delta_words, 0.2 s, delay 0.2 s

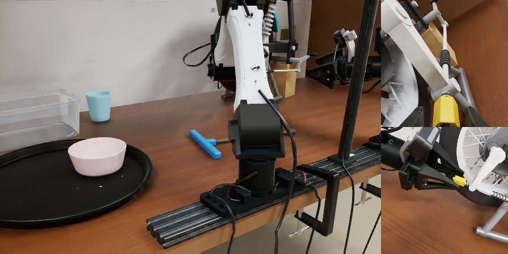R 348 153 987, -83 8 55, 52 -21 82, 95. L 198 187 1114, 66 14 74, 56 56 -61, 30. Camera 329, 0 31 95, 100 1 0

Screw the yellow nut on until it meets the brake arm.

R right 0 L right 4 near 2 tipnear 39 ccw 7 tipright 43 close 2
